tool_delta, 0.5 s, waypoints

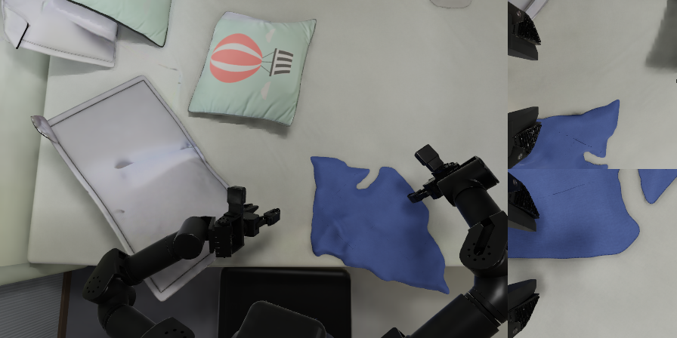R 468 1280 122, -8 100 -2, 82 8 56, 58. L -60 1172 56, 41 84 36, 91 -37 -18, 57. Camera 1337, -8 98 16, 100 8 0

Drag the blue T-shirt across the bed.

R499507545501499499501 L500500500500500500501
